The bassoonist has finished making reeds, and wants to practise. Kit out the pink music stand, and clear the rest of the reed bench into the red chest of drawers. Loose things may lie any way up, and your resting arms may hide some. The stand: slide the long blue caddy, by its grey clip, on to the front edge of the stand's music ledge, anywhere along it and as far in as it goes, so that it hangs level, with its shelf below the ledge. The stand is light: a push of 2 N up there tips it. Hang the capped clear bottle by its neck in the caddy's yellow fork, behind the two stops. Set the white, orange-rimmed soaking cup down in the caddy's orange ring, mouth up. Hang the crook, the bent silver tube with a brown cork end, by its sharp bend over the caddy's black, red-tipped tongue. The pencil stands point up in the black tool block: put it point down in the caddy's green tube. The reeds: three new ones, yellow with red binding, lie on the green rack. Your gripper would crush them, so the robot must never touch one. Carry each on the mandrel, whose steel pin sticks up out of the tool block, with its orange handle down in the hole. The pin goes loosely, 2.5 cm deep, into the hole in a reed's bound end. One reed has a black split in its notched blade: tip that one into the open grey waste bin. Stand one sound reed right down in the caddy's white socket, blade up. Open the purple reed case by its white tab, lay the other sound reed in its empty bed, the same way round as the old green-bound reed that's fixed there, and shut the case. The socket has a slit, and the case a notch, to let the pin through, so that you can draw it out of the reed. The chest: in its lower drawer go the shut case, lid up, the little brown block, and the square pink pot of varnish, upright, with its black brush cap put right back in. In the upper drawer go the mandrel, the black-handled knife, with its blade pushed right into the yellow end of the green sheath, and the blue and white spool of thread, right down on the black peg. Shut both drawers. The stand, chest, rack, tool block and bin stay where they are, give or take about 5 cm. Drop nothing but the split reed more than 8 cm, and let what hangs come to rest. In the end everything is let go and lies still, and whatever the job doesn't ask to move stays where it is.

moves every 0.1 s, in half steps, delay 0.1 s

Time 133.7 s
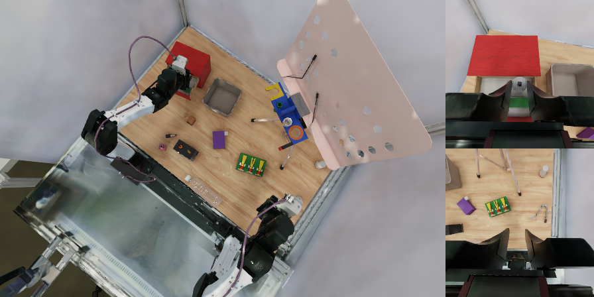C581 R550703231543568560581500442036 L461735376539540583591499458034

L500496500
L500496500
L499494502
L500498500
L499502502
L500506500
L501506502
L501508502
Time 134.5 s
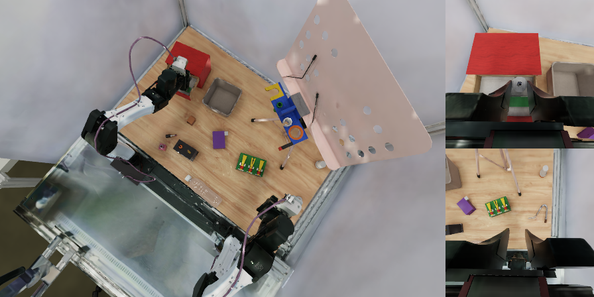C581 R550703231543568560581500442036 L461736376539541583591499458034

L501512502
L501518502
L501520502
L503522505
L503526505
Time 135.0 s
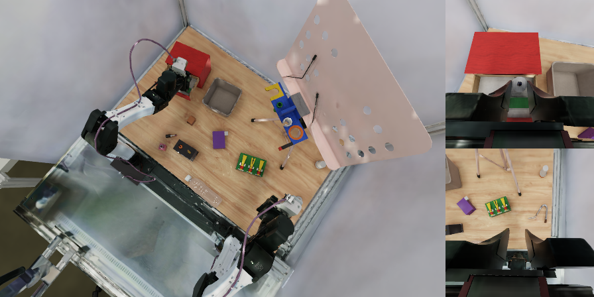C581 R550703231543568560581500442036 L461737375539540583591498458034

L503530505
L503532505
L502526507
L502518507
L504512507
